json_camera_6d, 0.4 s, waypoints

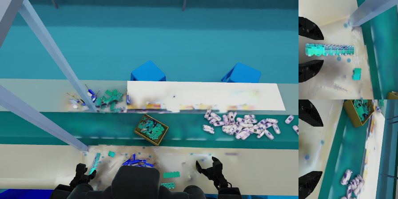R 377 410 1263, -19 -38 91, 97 -21 11, 105. L -421 510 1305, 10 -6 99, 98 20 -9, 52. Camera 1457, 1 -44 -90
{"right": {"position": [0.377, 0.410, 1.263], "rotation": [-0.148, -0.900, -0.409, 0.971, -0.211, 0.112], "gripper": 0.105}, "left": {"position": [-0.421, 0.510, 1.305], "rotation": [0.196, -0.977, -0.080, 0.975, 0.203, -0.089], "gripper": 0.052}}

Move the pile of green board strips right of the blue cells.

{"right": {"position": [0.377, 0.410, 1.264], "rotation": [-0.146, -0.900, -0.410, 0.971, -0.209, 0.113], "gripper": 0.105}, "left": {"position": [-0.421, 0.528, 1.338], "rotation": [0.196, -0.977, -0.078, 0.975, 0.203, -0.091], "gripper": 0.053}}
